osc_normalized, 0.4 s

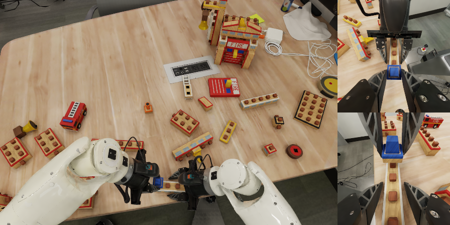R 307 -95 14, 21 67 -71, 95 -30 0, 47. L 324 -44 77, -15 -48 -86, -95 30 0, 31. Camera 171 -46 744, 50 -12 -86, -24 -97 0

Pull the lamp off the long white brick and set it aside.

[-0.008, -0.027, 0.031, -0.004, 0.003, 0.003, -0.09, -0.006, 0.044, -0.009, 0.000, 0.000, 0.000, 1.00]
